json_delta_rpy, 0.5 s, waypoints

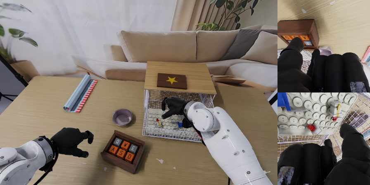R 537 -142 123, -2 75 -67, -98 13 16, 36, tips -5 -122 210, 8 -164 203, -20 -127 106, -7 -125 94, 13 -116 90. L 347 186 151, -10 -56 -82, 99 -3 -11, 36, tips -22 131 208, -3 173 204, -19 130 106, -5 129 94, 12 123 88. Camera 93 -24 719, 70 1 -72, 1 -100 -1

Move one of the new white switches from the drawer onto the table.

{"right": {"position": {"x": 27.1, "y": -7.2, "z": -14.3}, "rotation": {"roll": 5.2, "pitch": 1.3, "yaw": 0.7}, "grip": 0.36}, "left": {"position": {"x": 4.9, "y": 16.0, "z": -0.8}, "rotation": {"roll": -10.9, "pitch": -6.3, "yaw": 5.3}}}
